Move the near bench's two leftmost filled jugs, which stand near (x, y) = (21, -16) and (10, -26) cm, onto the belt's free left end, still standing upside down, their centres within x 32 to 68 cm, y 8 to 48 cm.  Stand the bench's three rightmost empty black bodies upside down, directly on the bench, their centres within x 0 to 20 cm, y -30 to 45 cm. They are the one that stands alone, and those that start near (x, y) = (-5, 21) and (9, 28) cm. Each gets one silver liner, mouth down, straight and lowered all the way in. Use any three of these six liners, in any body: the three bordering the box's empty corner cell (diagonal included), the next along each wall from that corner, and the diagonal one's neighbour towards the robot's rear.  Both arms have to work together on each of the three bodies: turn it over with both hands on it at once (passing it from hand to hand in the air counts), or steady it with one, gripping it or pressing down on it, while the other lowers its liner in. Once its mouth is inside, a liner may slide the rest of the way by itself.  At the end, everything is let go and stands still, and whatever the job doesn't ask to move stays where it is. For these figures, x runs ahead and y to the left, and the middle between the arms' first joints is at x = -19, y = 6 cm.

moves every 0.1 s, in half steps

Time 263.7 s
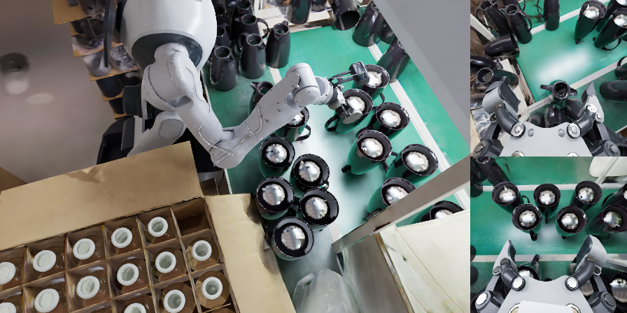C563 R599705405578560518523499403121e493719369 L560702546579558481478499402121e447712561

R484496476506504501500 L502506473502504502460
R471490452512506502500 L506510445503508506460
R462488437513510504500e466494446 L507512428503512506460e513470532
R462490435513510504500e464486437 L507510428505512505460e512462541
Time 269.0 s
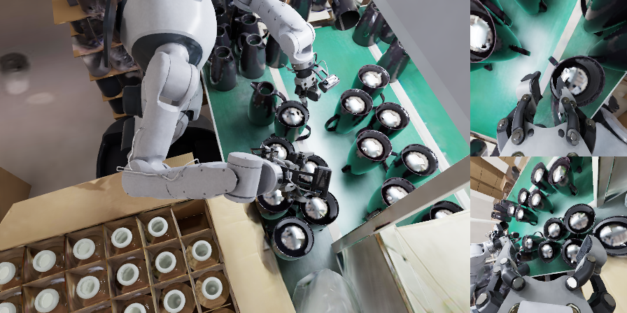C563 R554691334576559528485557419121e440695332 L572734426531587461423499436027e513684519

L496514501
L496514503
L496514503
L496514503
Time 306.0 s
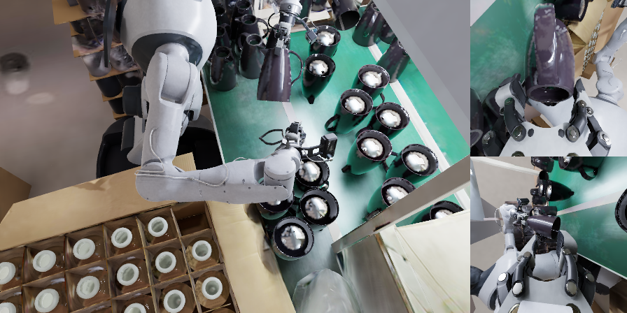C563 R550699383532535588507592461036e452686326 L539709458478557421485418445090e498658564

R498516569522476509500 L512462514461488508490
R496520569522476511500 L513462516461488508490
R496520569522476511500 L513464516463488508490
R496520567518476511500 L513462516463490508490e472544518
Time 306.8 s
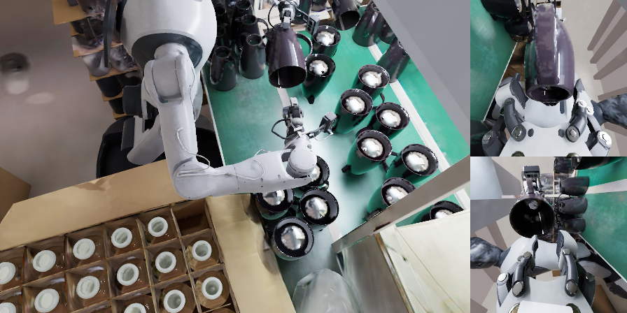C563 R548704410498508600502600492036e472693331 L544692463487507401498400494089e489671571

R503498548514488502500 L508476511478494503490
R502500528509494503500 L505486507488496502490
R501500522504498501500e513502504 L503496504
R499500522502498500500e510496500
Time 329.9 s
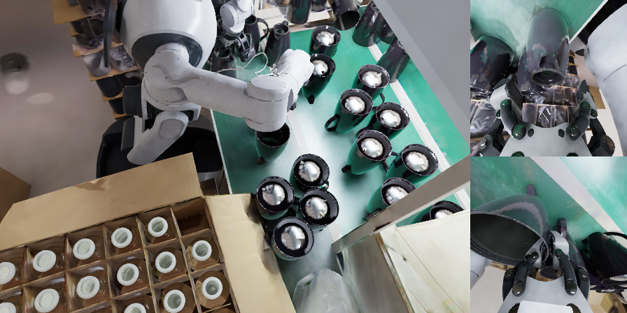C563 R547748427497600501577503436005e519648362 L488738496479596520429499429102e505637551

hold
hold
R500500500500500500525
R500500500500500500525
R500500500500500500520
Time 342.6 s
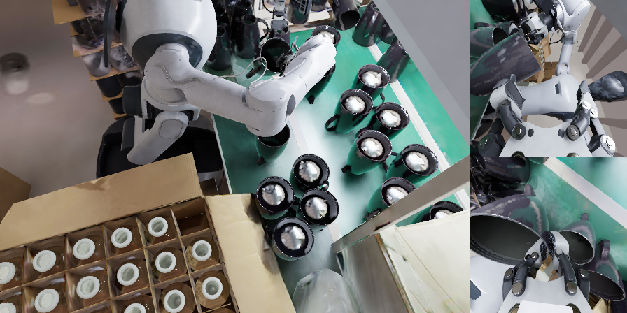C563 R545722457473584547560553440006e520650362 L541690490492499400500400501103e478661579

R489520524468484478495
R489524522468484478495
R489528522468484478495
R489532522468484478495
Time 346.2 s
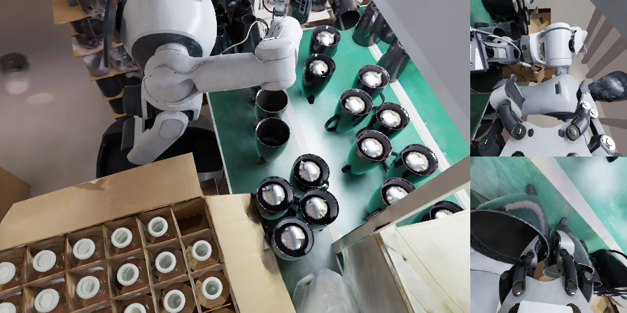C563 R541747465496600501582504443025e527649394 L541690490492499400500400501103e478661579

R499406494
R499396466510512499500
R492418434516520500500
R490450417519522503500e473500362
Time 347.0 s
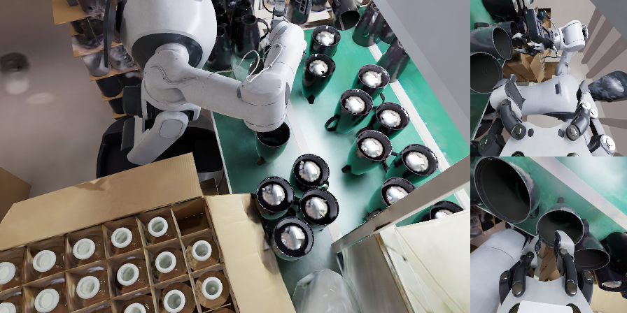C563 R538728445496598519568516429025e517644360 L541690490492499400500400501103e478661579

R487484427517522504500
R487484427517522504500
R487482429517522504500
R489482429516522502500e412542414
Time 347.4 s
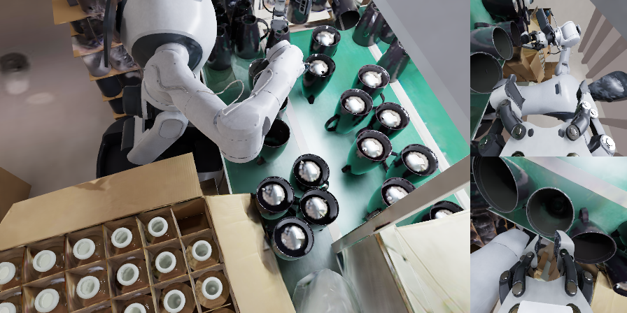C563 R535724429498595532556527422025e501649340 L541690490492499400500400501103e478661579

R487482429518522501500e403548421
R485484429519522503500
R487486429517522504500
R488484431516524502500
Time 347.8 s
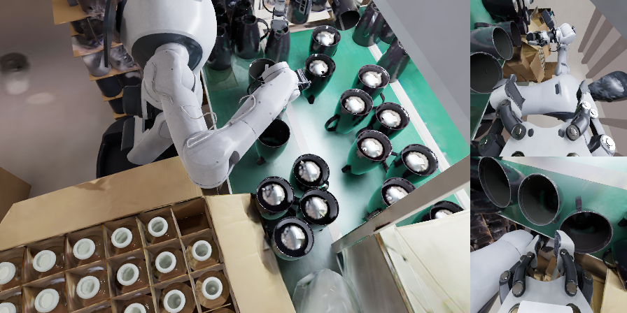C563 R533721415502590543543537418025e482658327 L541690490492499400500400501103e478661579

R485484429516524502500
R486484431514524502500
R485486429512524502500
R483484430512524500500
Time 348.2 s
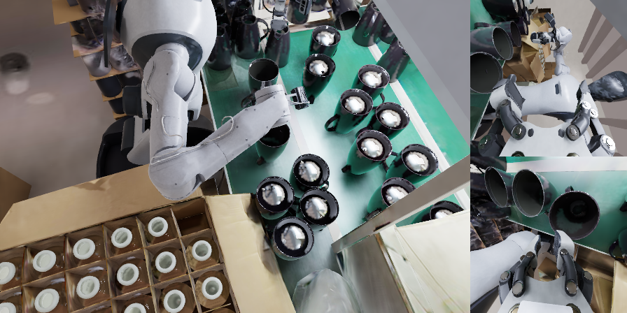C563 R530719401508586550530546416025e462667322 L541690490492499400500400501103e478661579

R484484432512524500500
R484486434510526500500
R482486432508526501500
R482486432508526501500e417510514
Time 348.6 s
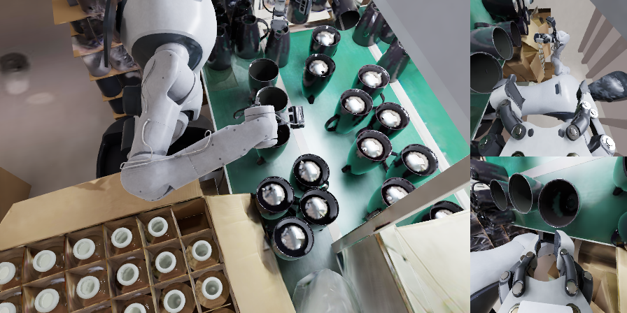C563 R526716388516583553515551416025e444674324 L541690490492499400500400501103e478661579

R482488432506526501500e420498518
R475494427503526504500
R475494429503526504500
R477492429500528502500
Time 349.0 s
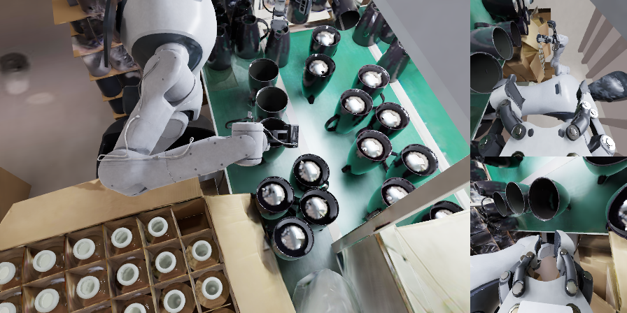C563 R522714375523582552500553415025e431675328 L541690490492499400500400501103e478661579

R475494427500528502500e433480526
R475494431500528502500e437468526
R469498428497528505500
R469496430495528505500
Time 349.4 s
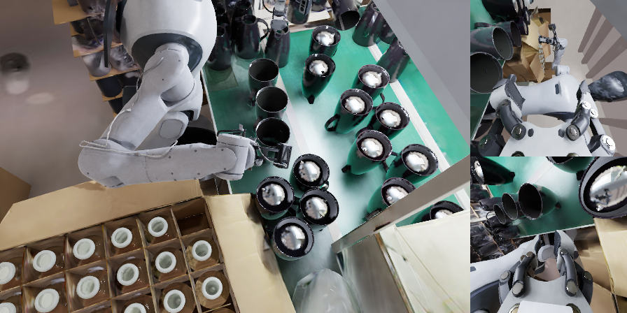C563 R517713361531583546483552416025e419671333 L541690490492499400500400501103e478661579

R469496430495530505500e450466528
R470496432495530505500e452454529
R465500430491530507500
R465498430491530505500
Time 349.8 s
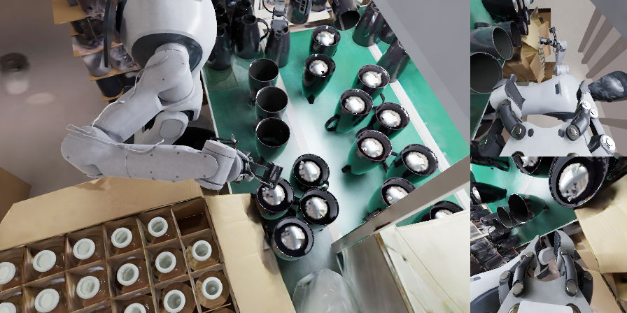C563 R512712348537586535465547419025e411665338 L541690490492499400500400501103e478661579

R466498432489530506500
R466498432489530506500e466452531
R464498435487530506500e468444531
R457502432485530508500
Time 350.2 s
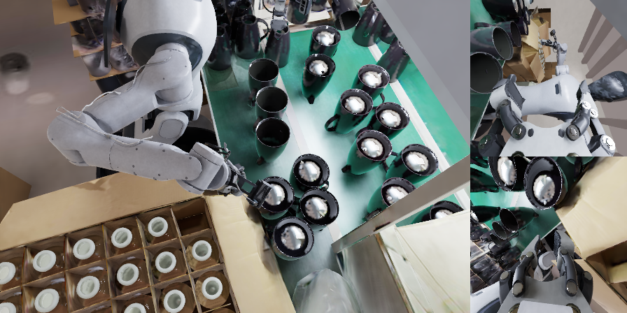C563 R506712336539589522449541424025e405659343 L541690490492499400500400501103e478661579

R458502434485530508500
R460500437485530508500
R460500437483532509500e483466525
R460500437483530509500e485466524
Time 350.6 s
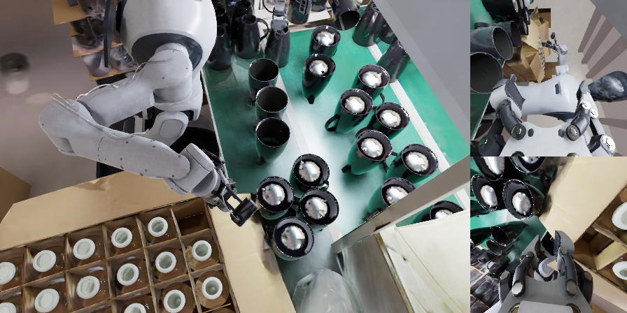C563 R498712321536593501429528435025e401654349 L541690490492499400500400501103e478661579

R455502442481530511500
R457502440479530511500
R457504444479530511500
R457504444479530511500
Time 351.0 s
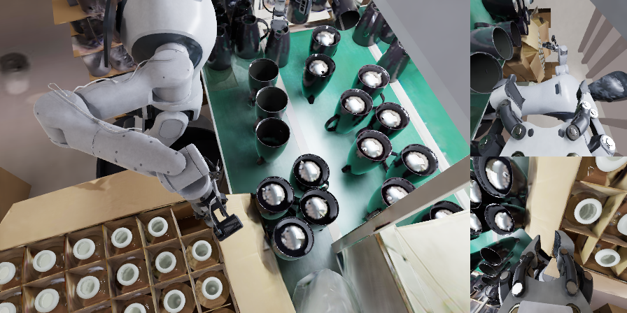C563 R489713307527594479415514449025e399650352 L541690490492499400500400501103e478661579

R456508446481526511540
R456512448481524511540
R472510472491516507530
R477518479495510505510
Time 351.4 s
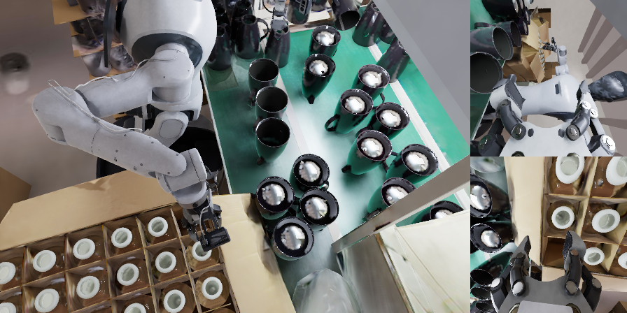C563 R483714299518593467408504461065e399648353 L541690490492499400500400501103e478661579

R474522476494510503500
R472524476494510503500e501490504
R483514484496508503500e502484502
R484516490
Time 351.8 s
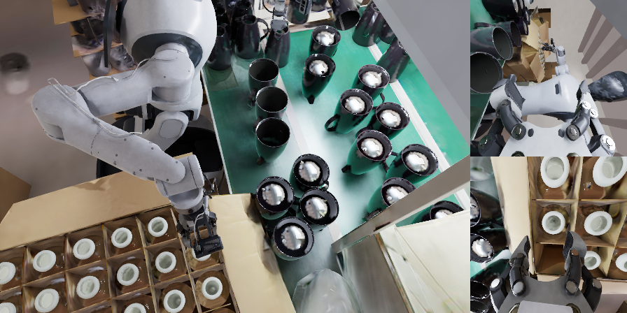C563 R479718295515591462406501466067e399647353 L541690490492499400500400501103e478661579

R487518492
R489518494
R491514493498502500500
R491512493
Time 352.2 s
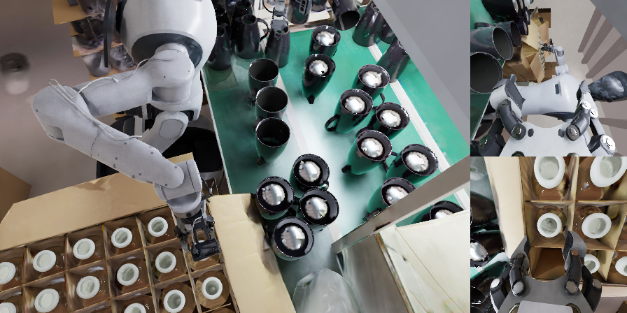C563 R476721293513591461406500467067e399647353 L541690490492499400500400501103e478661579

R491512495e502488502
R493512495e504486499
R489512496
R494508499
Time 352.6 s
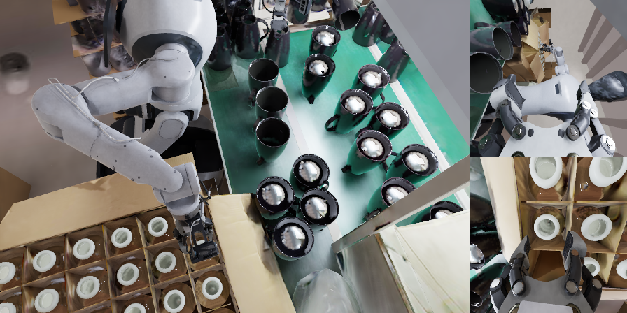C563 R475723292513591461406500467067e399646353 L541690490492499400500400501103e478661579

R496502501
hold
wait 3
R502506498
R503510495
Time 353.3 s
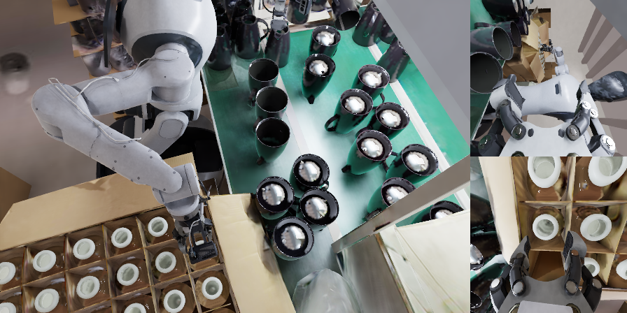C563 R475724291513591461406500467067e399646353 L541690490492499400500400501103e478661579

R505514495
R505514495
R505516495
R507514495e512492488
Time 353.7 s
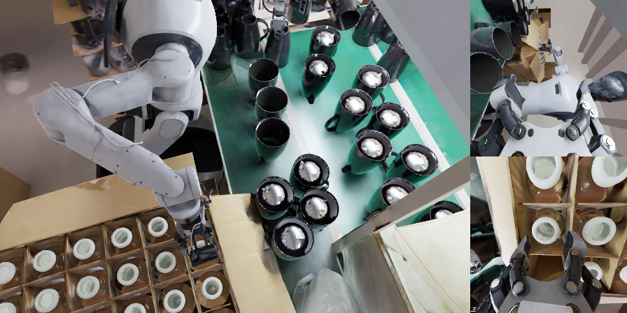C563 R476727290513591461406500467067e400647352 L541690490492499400500400501103e478661579

R507514495e512490486
R503516495
R503516495
R505514495
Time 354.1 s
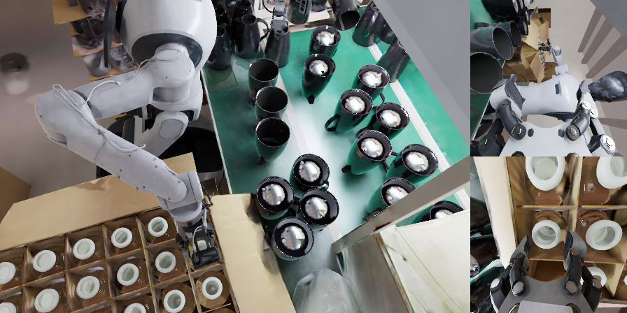C563 R476729289513591461406499467067e402646350 L541690490492499400500400501103e478661579

R507514495
R507514495
R507516495e512492488
R505514495e514490488
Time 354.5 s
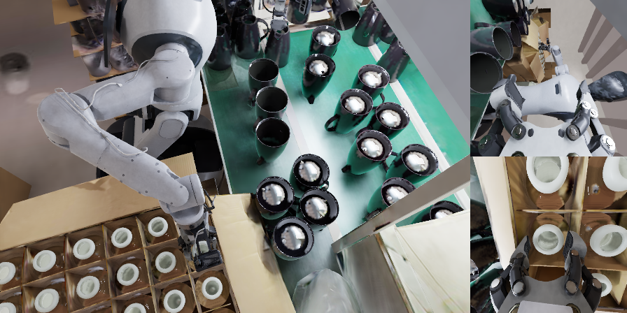C563 R478732288514591461406500467067e403647348 L541690490492499400500400501103e478661579

R501514496
R502508498
hold
hold
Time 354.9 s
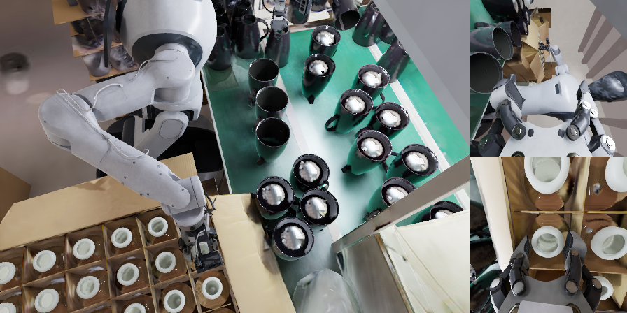C563 R478733288513591461406500467067e404646347 L541690490492499400500400501103e478661579

hold
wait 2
R500500500500502500460
R500500500500502500460
R500500500500500500460
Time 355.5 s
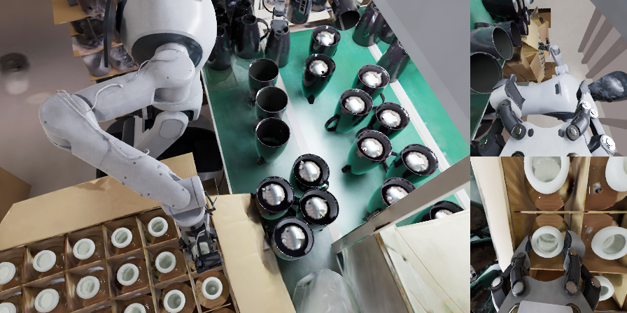C563 R478733288513591461405500468062e404646347 L541690490492499400500400501103e478661579

R500500502500500500460
R500500502500500500460
R500470500 L500500488500500500517
R500440500 L503500477500498500517
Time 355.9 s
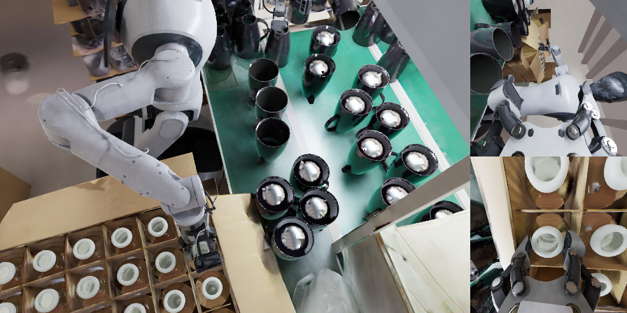C563 R478730288513592462405500468062e404645348 L541690489492499400500400501113e478661579

R501420496 L501498469500498500511
R499444496 L501498480
R499444496 L501498480
R500434500e505456518 L502498475
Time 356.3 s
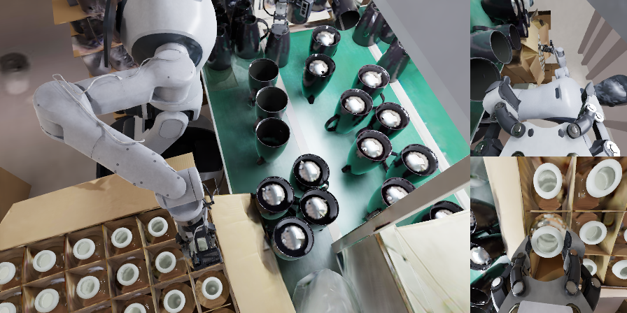C563 R478718288513592462405500468062e403639351 L542690484493499400500400502119e480661578

R501420496e505450521 L502498471
R497446494 L501498482
R497444494 L501498480
R498434498 L504498475500498500500
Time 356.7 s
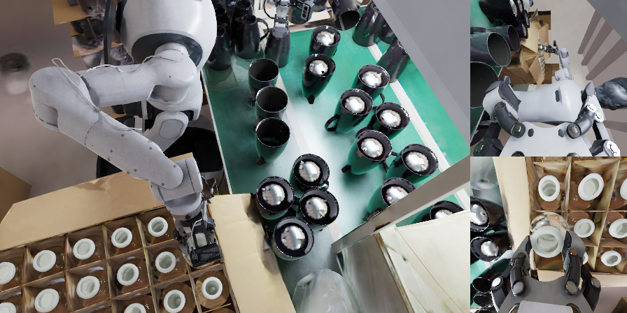C563 R478707289513592462406500467062e404633354 L542690480493498400500400502119e482661577

R499418492 L501498469
R499444492 L501498480
R499444494 L501498480
R500434500e511462521 L505496477
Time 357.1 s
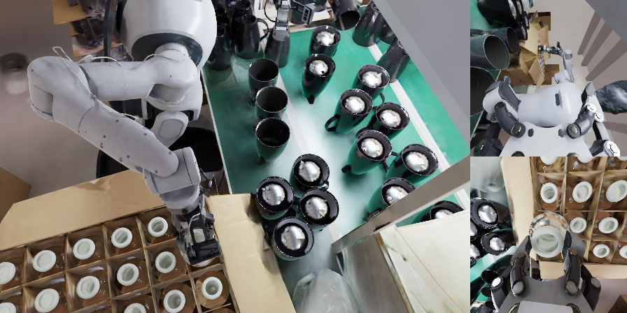C563 R478697289513592463406500467062e405629356 L543690476494498400500400502119e483661576

R501418496e512458525 L502496471502498500500
R497442494 L501496480e502508498
R516456512509492491490 L500496474e507512495
R533462533521482481490 L505496463
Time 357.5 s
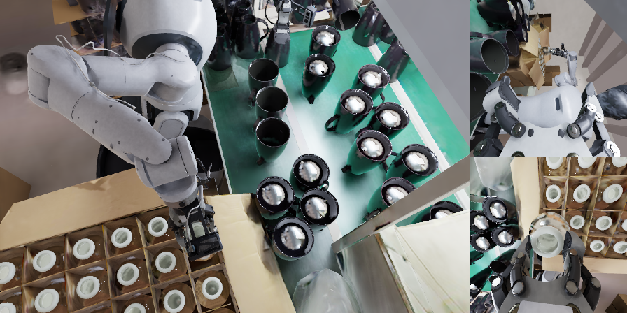C563 R481685291518593468407506463062e406624359 L544689470495499400500400501119e485662575

R540470537523480476490 L503496453498498500500
R542486536523482476490 L503498453
R542494540525480478490 L503498455
R542496540525480476490 L503496455
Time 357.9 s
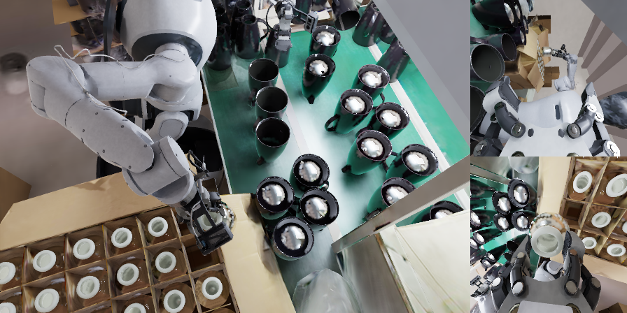C563 R489682300536593489416527453062e404629356 L545689461497499400500400501119e489663572

R543498542525480476490 L505496455500498498500
R543498544527480476490 L505496455
R543498546527480478490e505520479 L503496455
R543498546527482478490e507516481 L503496455500498500500e518514483
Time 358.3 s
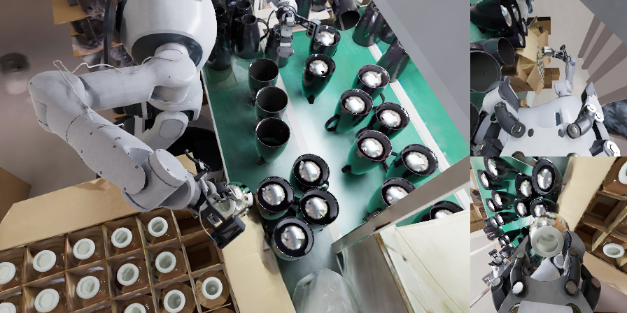C563 R498682310551585512429549449062e404636352 L546689452498499400499400501119e494664568

R543500546525482478490 L505496455e516516483
R544502548525482476490 L503494455
R546500552527482476490 L505496455500498500500
R547500556529480477490e514528474 L508498456
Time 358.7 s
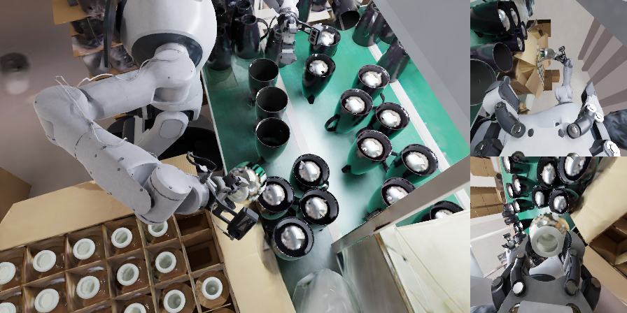C563 R506682320561572534446569452062e405642347 L548688443500499400500400501119e497666564

R549500555527480478490e516524473 L505496455
R546504554525484480490 L505496455500498500500
R547502556525484478490 L505496455
R545502560525484478490 L505496455
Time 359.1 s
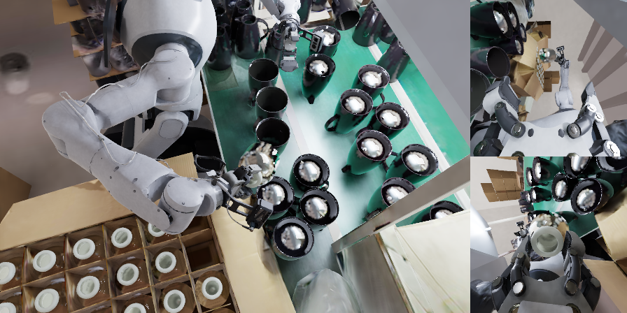C563 R515682331565554553462584460062e409648342 L549688434501499400500400501119e502667559

R546502562523484480490 L507494454500498498500e517518475
R546502562524486482490 L508494456e515520476
R546502562524486482490 L506494457
R544502562522486483490 L506496457500498500500
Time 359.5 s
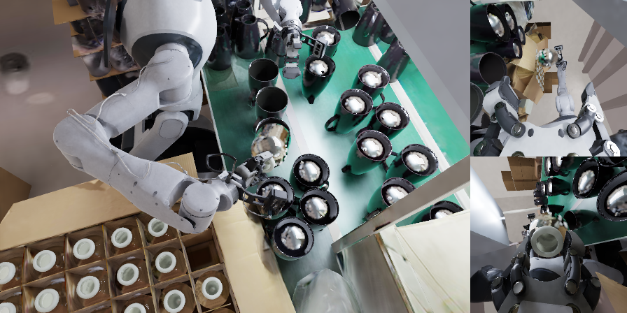C563 R524683342565537566476593472062e413655337 L550687425502499400499400501119e505669554

R544504562520488483490e529518477 L506498457
R544504562520488485490e531516477 L503498455500498500500
R542506563520490487490 L503496455
R542504564520490487490 L501496455
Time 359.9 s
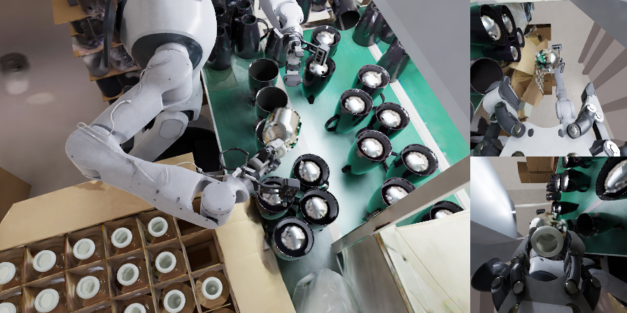C563 R533684354564520574488598484062e418659333 L551687416503499400500400501119e509670548

R525502543513492492490 L502498473
R522502537511494492490 L503498477500498500500e504514485
R523500535511496490490 L504498475e504514483
R522502541511494492490 L498496472
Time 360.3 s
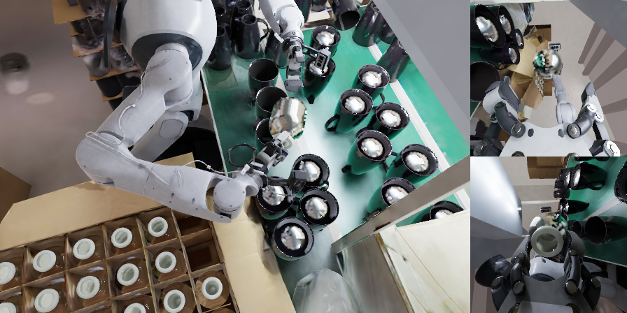C563 R538685361562511578494599491062e423661330 L551686411504499400500400501119e510672544

R514498526508496497490 L500498484
R513498520506496497490 L500500488
R513498520505498495490 L500500488
R513500520507498495490 L498500488
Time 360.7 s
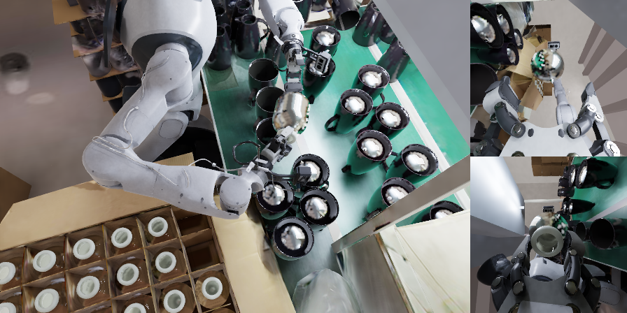C563 R540685365561506579497600495062e426662328 L550686408504499400500400501119e511672542

R509498517506498497490 L500500490
R508498515504498497490 L501500492
R508496513503498495490 L501500494
R508498513 L501500494
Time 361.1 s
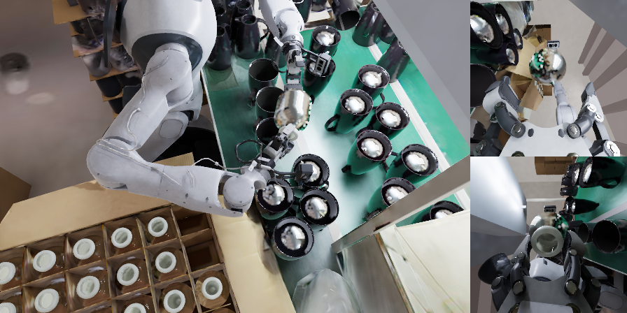C563 R542685367560503580499600497062e428663328 L550686407504499400500400501119e512672541

R508498511504498497490 L501500494
R506496511 L499500494
R503496508
R503496504
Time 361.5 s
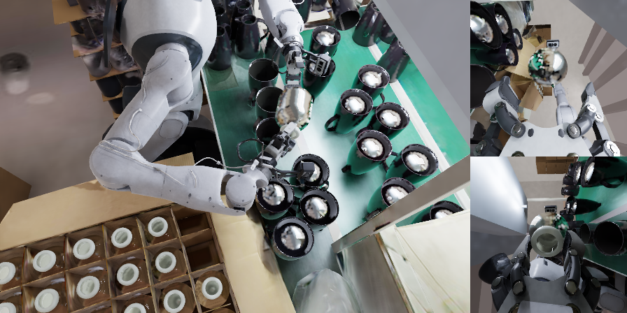C563 R543685369560502580499600498062e429663327 L550686406504499400500400501119e512672540

R500496502
R500496502
R500496502
R500496502
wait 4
L496500474
L493498451
L485498438
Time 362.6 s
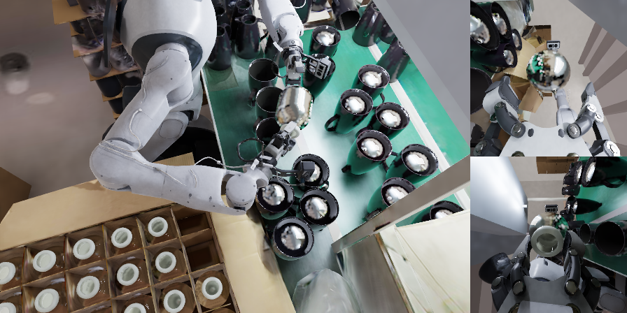C563 R543685369560501580500600499062e429663327 L549686400504499400500400501119e513673535

L487498437
L489498451
L490498463e502516471
L496500470e500516476
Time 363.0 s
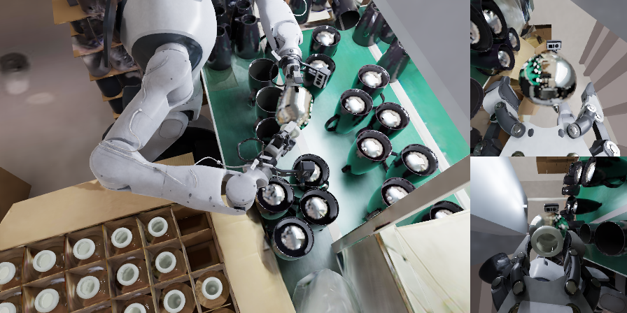C563 R543685369560501580500600499062e429663327 L547686390504499400499400501119e515674528

L494498471
L495500482500500500460
L499500494500500500460
L500498500498500500460
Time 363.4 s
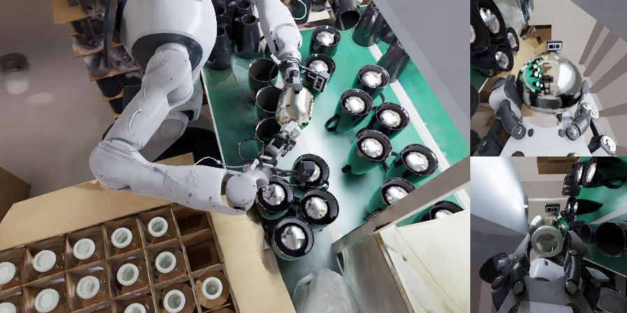C563 R543685369560501580500600499062e429663327 L547686388504499400500400501105e515675525

L500498498498500500460
L500496498498500500460
L498496500500500500460
R498502500502500500514 L498496500
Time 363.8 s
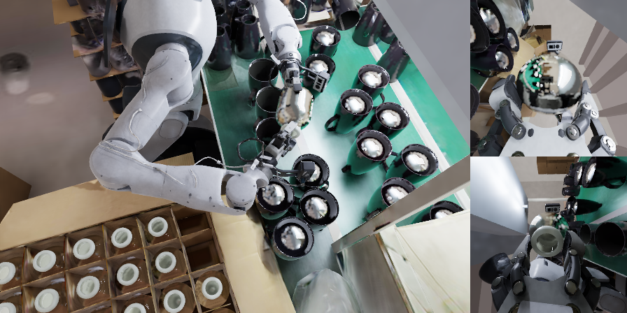C563 R543685369560501580500600499062e429663327 L547686388504499400500400501105e515676525

R498502500502500500507
R500502500500500500505
hold
hold
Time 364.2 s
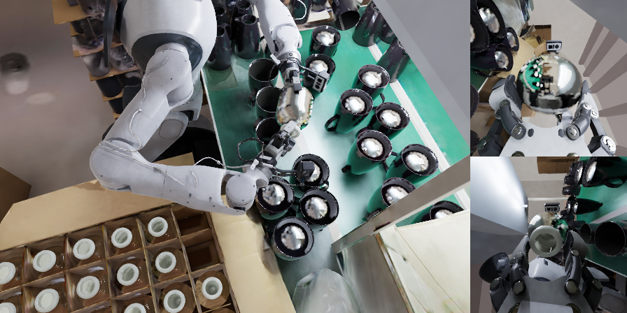C563 R543685369560501580500600499068e429663327 L547686387504499400500400501105e515675526

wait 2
R494500471 L502504524511504490490
R487500443 L501508548524510482490
R479504426497506505500 L502510540531512479490
R469508428491508507500 L496508517531512477490
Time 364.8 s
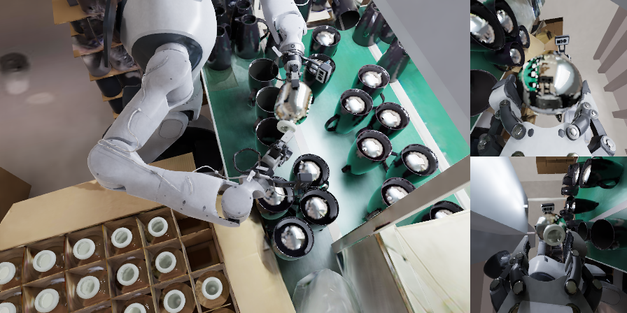C563 R540685361559502580499600499068e428663327 L547688394499513401490401488105e516668530

R456514438484512513500 L488508502531514477490
R449518443480514517500 L490510501531512479490
R444518450479516519500 L492510503529512479490e504460483
R442518452479516519500 L492510503529512477490e503462481
